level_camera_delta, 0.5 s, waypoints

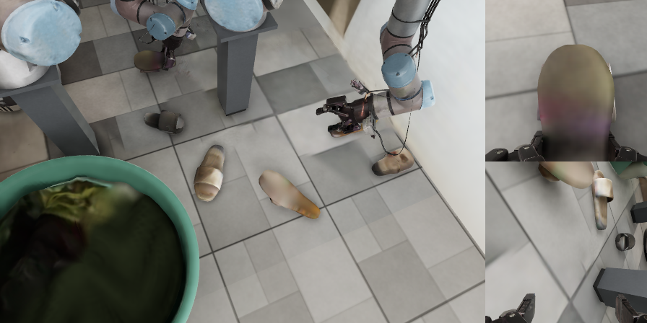R 323 865 585, -74 66 12, -63 -75 21, 87. L -245 970 910, -36 93 0, -18 -6 98, 67. Camera 1003, 6 90 44, 100 -7 0

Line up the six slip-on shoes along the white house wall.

R411435545501438571499 L500435500500500500460
